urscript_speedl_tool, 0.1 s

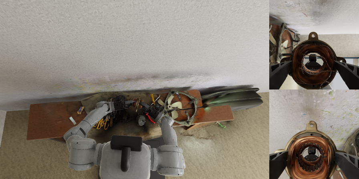R 59 1245 291, -80 -3 61, -4 100 0, 79. L 10 1240 300, 98 4 18, 5 -100 -1, 73. Camera 1494, 1 95 32, 100 -1 0

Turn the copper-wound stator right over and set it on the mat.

speedl(in_tool([0.000, -0.012, 0.000, 0.00, -0.06, 0.00]), a=5) # right
rq_move(127) # right
speedl(in_tool([0.000, 0.000, 0.000, 0.00, 0.00, 0.00]), a=5) # left
rq_move(153) # left
